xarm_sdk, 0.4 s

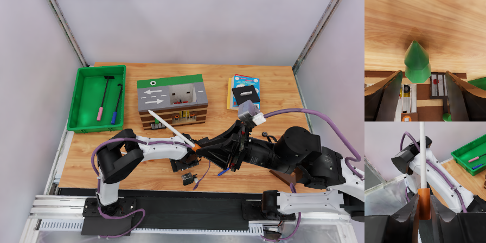R 61 -24 454, 27 96 0, 92 -26 -29, 16. L 240 47 38, 34 15 -93, -36 93 2, 56. Camera -164 19 960, 51 1 -86, 2 -100 0
right.set_servo_cartesian([60.9, -23.7, 453.9, -90.3, -73.1, -15.4])
right.set_gripper_position(154)
left.set_servo_cartesian([239.6, 47.3, 37.5, 178.5, 21.6, -159.7])
left.set_gripper_position(525)

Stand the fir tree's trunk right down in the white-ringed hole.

right.set_servo_cartesian([61.0, -23.7, 454.1, -90.4, -73.2, -15.4])
right.set_gripper_position(0)
left.set_servo_cartesian([244.8, 40.7, 15.0, 180.2, 22.0, -160.3])
left.set_gripper_position(532)
